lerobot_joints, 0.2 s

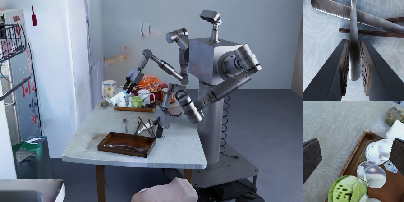R joints 84 -102 -60 -133 24 94 -6, 372 -440 154, 56 0 -83, 1 -100 0, 78. L joints 24 91 -10 -99 -48 83 -105, 316 42 15, 21 -2 -98, -8 -100 1, 11. Camera 936 1614 847, -32 -88 -34, -94 34 0
{"right_j1.pos": 83.8, "right_j2.pos": -102.5, "right_j3.pos": -60.1, "right_j4.pos": -133.5, "right_j5.pos": 24.0, "right_j6.pos": 93.8, "right_j7.pos": -6.3, "right_grip.pos": 100, "left_j1.pos": 23.5, "left_j2.pos": 91.3, "left_j3.pos": -10.3, "left_j4.pos": -99.0, "left_j5.pos": -48.4, "left_j6.pos": 82.9, "left_j7.pos": -105.1, "left_grip.pos": 14}

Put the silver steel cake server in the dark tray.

{"right_j1.pos": 83.8, "right_j2.pos": -102.5, "right_j3.pos": -60.1, "right_j4.pos": -133.5, "right_j5.pos": 24.0, "right_j6.pos": 93.8, "right_j7.pos": -6.3, "right_grip.pos": 100, "left_j1.pos": 23.5, "left_j2.pos": 91.3, "left_j3.pos": -10.4, "left_j4.pos": -99.4, "left_j5.pos": -48.4, "left_j6.pos": 83.2, "left_j7.pos": -105.3, "left_grip.pos": 6}
